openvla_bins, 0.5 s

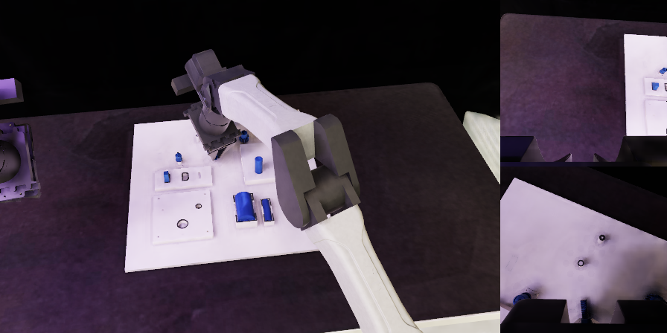R -72 -23 987, -23 28 93, 86 -38 33, 10. L -333 43 700, -13 7 99, 98 -16 14, 25. Camera 731, -1 -68 -73

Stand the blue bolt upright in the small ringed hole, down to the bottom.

128 128 129 129 127 129 0 128 128 128 128 128 128 86
